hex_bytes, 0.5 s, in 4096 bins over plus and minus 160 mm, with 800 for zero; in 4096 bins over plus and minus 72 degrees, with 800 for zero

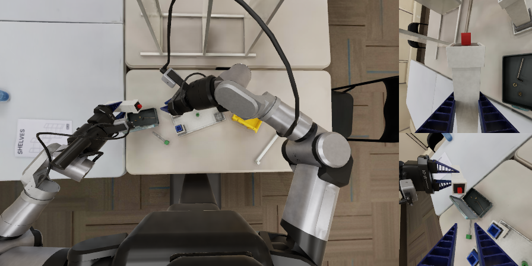R -110 560 116, -79 62 -1, 39 51 76, 30. L -296 631 124, 31 64 71, 19 69 -70, 34. Camera 849, 4 100 2, 100 -4 0

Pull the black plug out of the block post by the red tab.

7FD7F8805800800800B68B697038F18B78CDA14FFF
